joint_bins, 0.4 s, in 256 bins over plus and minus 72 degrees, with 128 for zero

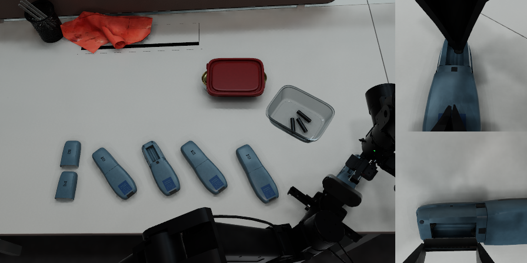R joints 0 105 75 -59 1 131, 336 -291 57, 0 0 -100, -78 62 0, 42. L joints -71 138 83 30 -32 -11, 270 -236 27, 71 -57 -41, -62 -78 0, 0. Camera 13 8 882, 43 9 -90, 5 -100 -8

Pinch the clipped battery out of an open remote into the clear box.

128 127 130 126 128 128 108 128 125 128 125 128 128 0
